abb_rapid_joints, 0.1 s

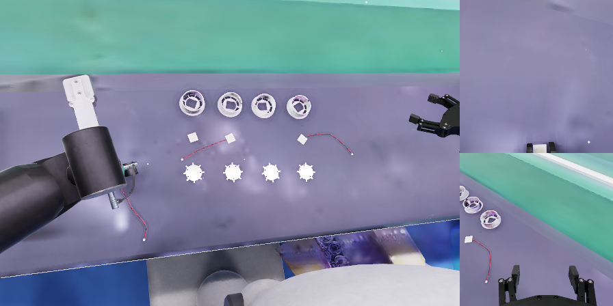R joints 61 106 -97 -106 69 -7 27, 371 -382 136, 66 49 -57, 60 -80 0, 69. L joints -66 71 100 -120 -140 15 61, 287 276 12, 12 3 -99, 27 -96 0, 23. Camera 158 191 707, 23 -22 -95, -10 -98 20
T_ROB_R: MoveAbsJ [60.7,106.0,-96.9,-106.0,68.6,-6.8,26.7], vmax, fine, tool0;
T_ROB_R: g_MoveTo 68.6;
T_ROB_L: MoveAbsJ [-66.5,71.0,100.3,-120.3,-139.9,14.6,61.4], vmax, fine, tool0;
T_ROB_L: g_MoveTo 22.9;

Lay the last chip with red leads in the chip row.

T_ROB_R: g_MoveTo 69.4;
T_ROB_L: MoveAbsJ [-66.4,70.8,100.4,-119.8,-140.4,14.6,61.5], vmax, fine, tool0;
T_ROB_L: g_MoveTo 18.0;
